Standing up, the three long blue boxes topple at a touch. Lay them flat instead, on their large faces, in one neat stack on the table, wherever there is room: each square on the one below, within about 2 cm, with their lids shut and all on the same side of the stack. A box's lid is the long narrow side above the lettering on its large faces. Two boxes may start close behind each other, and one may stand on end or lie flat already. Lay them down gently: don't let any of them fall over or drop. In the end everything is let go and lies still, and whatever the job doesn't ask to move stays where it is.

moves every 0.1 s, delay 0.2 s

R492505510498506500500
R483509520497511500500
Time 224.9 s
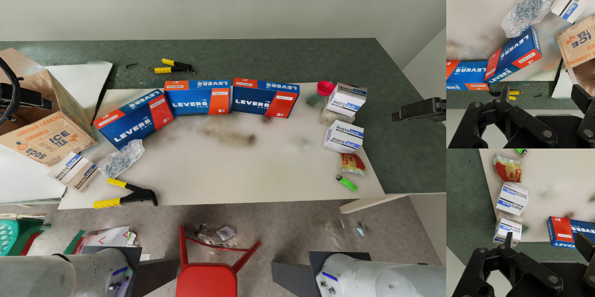C561 R612586317501590544400501501088e596537169 L390579322502588548400503500088e403539171

R475514531496517500500
R470517539495520501500
R472516540494519502500
R473515542494519503500
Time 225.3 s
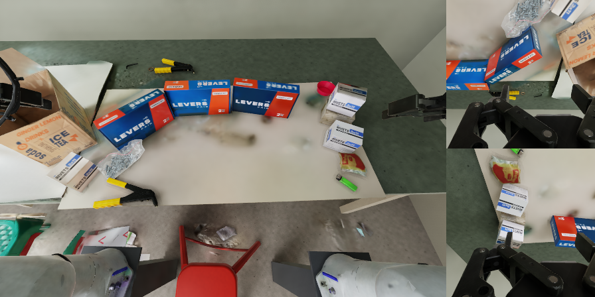C561 R606589321507590542401502513088e594532174 L390579322502588548400503500088e403539171

R474514544494520503500
R475512542494519503500
R473513543495519504500
R471514544495519504500
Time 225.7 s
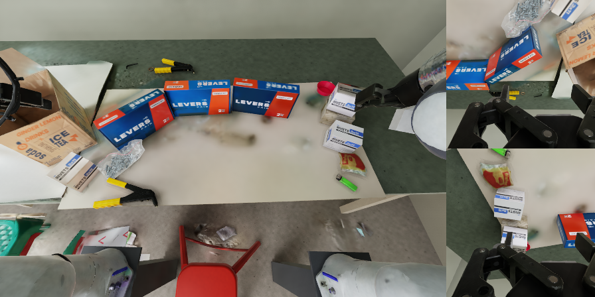C561 R598595331515593534406502534088e589522189 L390579322502588548400503500088e403539171

R473513542496518505500
R471514543496519505500
R471514543496520505500
R472513541496519505500
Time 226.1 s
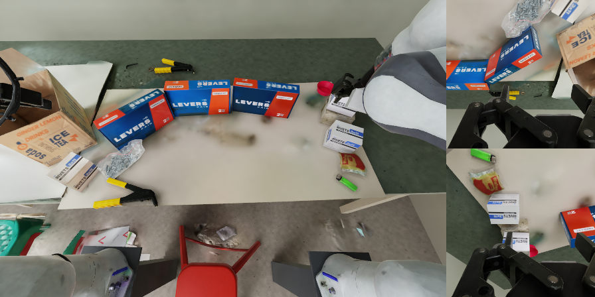C561 R591600339517594528412502548088e586516203 L390579322502588548400503500088e403539171

R472514542495519504500
R473515542494520504500
R476513539494519503500
R475514541495519503500
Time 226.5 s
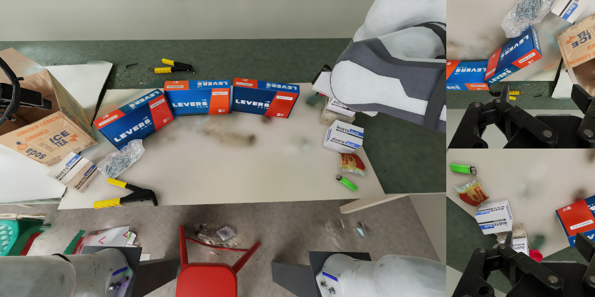C561 R581605350517596521425499566088e586512221 L390579322502588548400503500088e403539171

R475514542495519503500
R476513540496518503500
R474513541496519504500
R473514542496520504500
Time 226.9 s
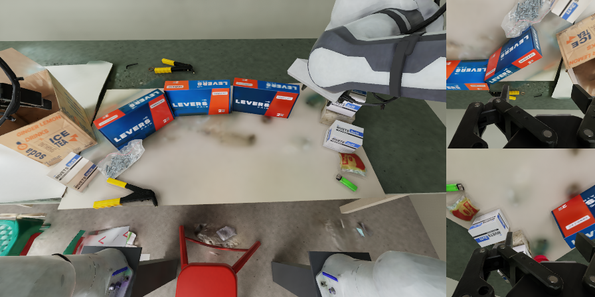C561 R573610360517597515438499579088e589512238 L390579322502588548400503500088e403539171

R475512540496519504500
R473513541496519504500
R472513543496519505500
R472512540497518504500
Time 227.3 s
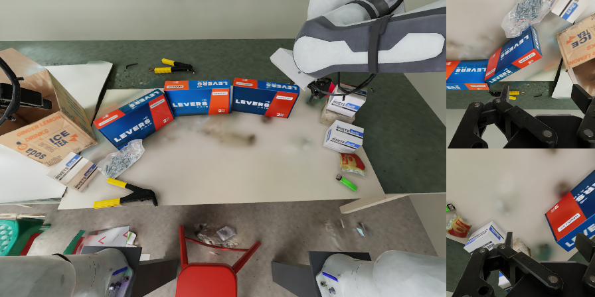C561 R567614368515598510452498588088e593514252 L390579322502588548400503500088e403539171

R470513541497519504500
R470513542497519504500
R473511539498518503500
R472511541498519504500
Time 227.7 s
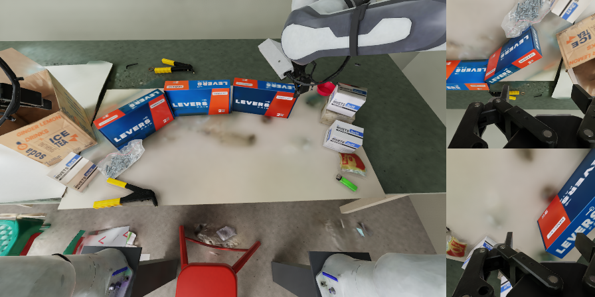C561 R559618378511599505470498595088e596520267 L390579322502588548400503500088e403539171

R472510542498520504500
R474509539498518503500
R474507540499518503500
R476506538499517502500
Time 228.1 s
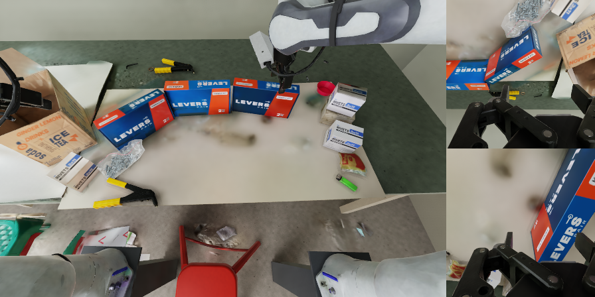C561 R549622389505600501490499600088e595529280 L390579322502588548400503500088e403539171

R478505535500516502500
R482503531500514501500
R485502526500511501500
R488500522500509500500
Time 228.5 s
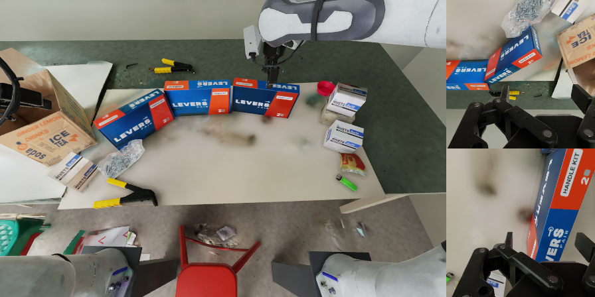C561 R543624396502600501504499600088e592536288 L390579322502588548400503500088e403539171

R491498519500508500500
R492498516500507500500
R493498515500506500500
R493498513500506500500
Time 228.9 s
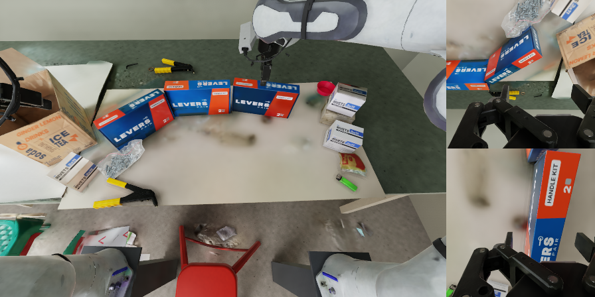C561 R540625401500600501511499599088e590541292 L390579322502588548400503500088e403539171

R493498513500506500500
R494498511500505500500
R495498509500504499500
R497498506
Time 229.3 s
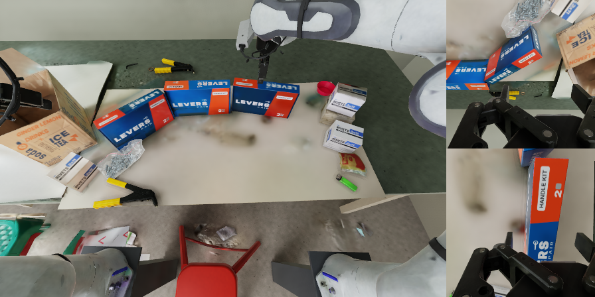C561 R538625403499600501516499599088e589543294 L390579322502588548400503500088e403539171

R498498505
R499498504
R500498504
R500498504
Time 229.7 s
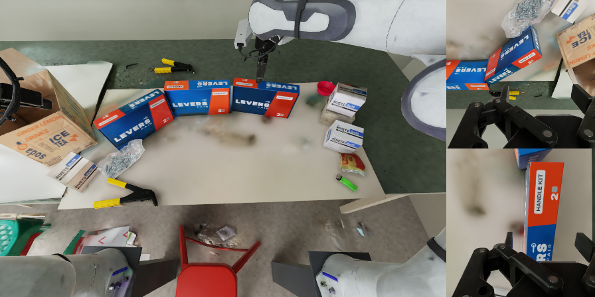C561 R538625404499600501517499598088e588545294 L390579322502588548400503500088e403539171

R500499503
R500500502
hold
hold
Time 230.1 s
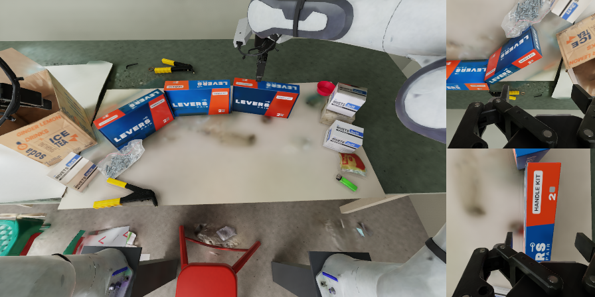C561 R538625405500600501519499598088e587546295 L390579322502588548400503500088e403539171

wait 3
R510508498
R520516497
R528528496
R531535496
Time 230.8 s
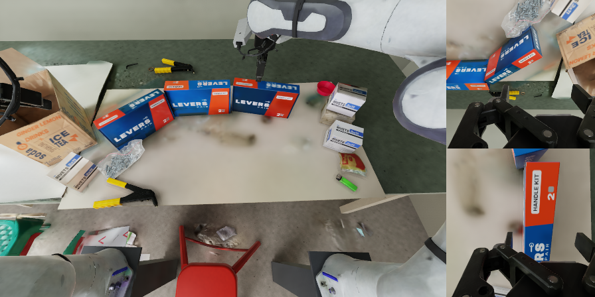C561 R540627405501600501520499598088e588546296 L390579322502588548400503500088e403539171

R524529495
R516528494501497501500
R508524494501497501500
R504523494501497501500
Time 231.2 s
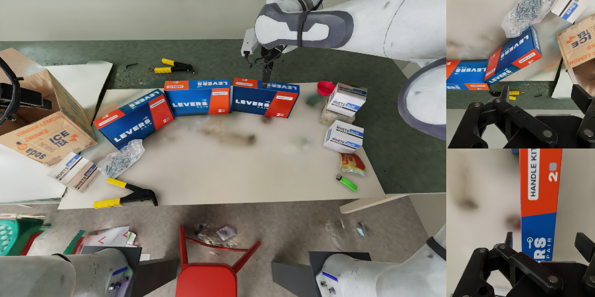C561 R547635405501600500521500598088e590546296 L390579322502588548400503500088e403539171

R502518495501497501500
R502517497502497502500
R502515498502497502500
R502515498502497501500
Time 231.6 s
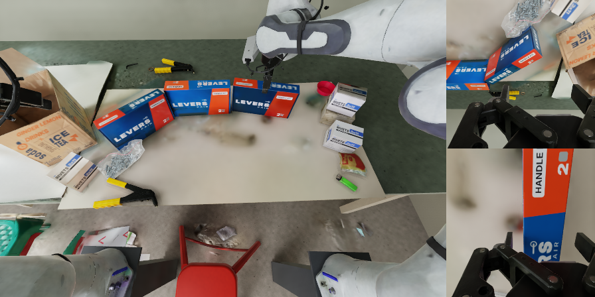C561 R547640404501600500520500598088e591547296 L390579322502588548400503500088e403539171

R503514498501497501500
R503514499501497501500
R502513499501498501500
R502513500502498501500
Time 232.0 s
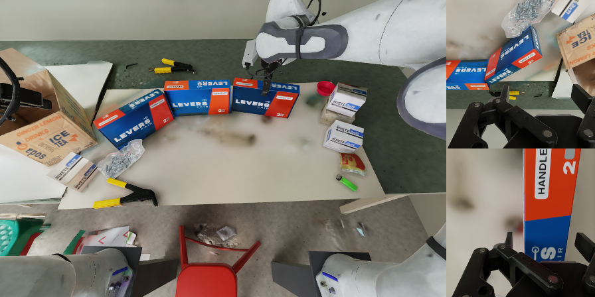C561 R547644404501600499520500598088e591547297 L390579322502588548400503500088e403539171

R501510499502498501500
R501507499502498501500
R501505498502498501500
R501503499502498501500
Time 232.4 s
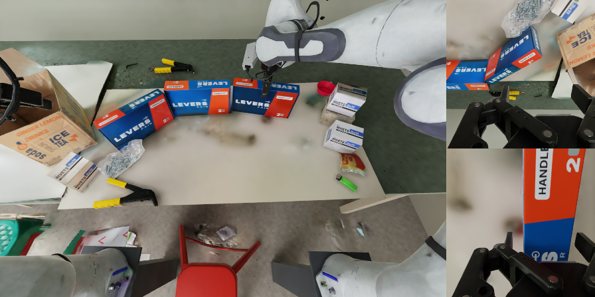C561 R547646404501600500520500598088e591548297 L390579322502588548400503500088e403539171

R501503499
R502503498
R502503497
R503501497
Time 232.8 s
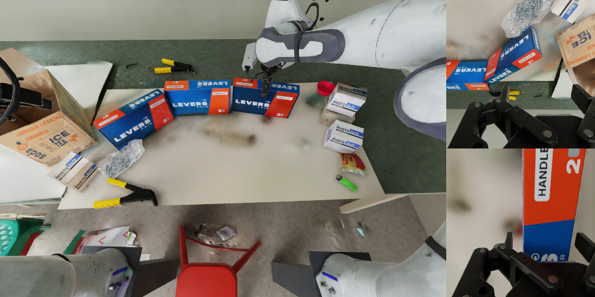C561 R547647405500600501520499598088e592548297 L390579322502588548400503500088e403539171

R503498497
R503495497
R503494497
R501495497
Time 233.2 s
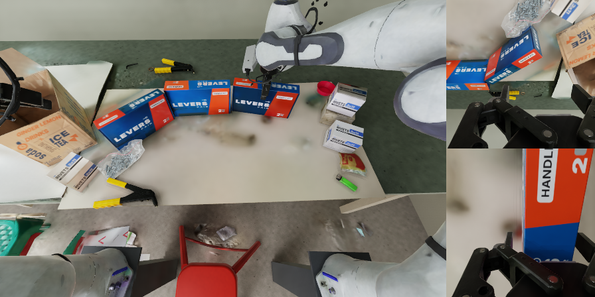C561 R547648405500600501518499598088e592548297 L390579322502588548400503500088e403539171

R500498498
hold
R498502500
R498502500
